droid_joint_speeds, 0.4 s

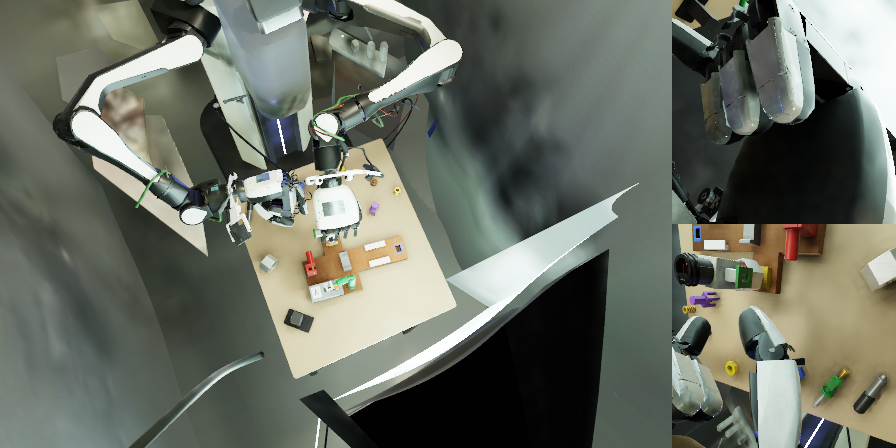R joints -47 -46 49 -45 65 -84, 360 -69 146, 11 50 -86, 11 -86 -49, 24, tips 43 99 65, 46 48 71, 22 75 5, 35 74 -9, 46 75 -28. L joints 2 -81 43 68 70 -12, 408 0 162, -7 -48 -87, 98 -19 3, 14, tips 39 -93 70, 39 -52 72, 22 -73 14, 36 -74 -2, 51 -73 -16. Camera 766 -135 1452, -26 10 -96, 37 93 0

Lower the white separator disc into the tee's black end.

[0.00, 0.00, 0.00, 0.00, 0.00, 0.00, 0.68, 0.000, 0.000, 0.000, 0.000, 0.000, 0.000, 0.000, 0.000, 0.000, 0.000, 0.000, 0.000, 0.000, 0.000, 0.000, 0.03, -0.03, 0.03, 0.02, -0.01, -0.02, 0.95, 0.000, 0.000, 0.000, 0.000, 0.000, 0.000, 0.000, 0.000, 0.000, 0.000, 0.000, 0.000, 0.000, 0.000, 0.000]
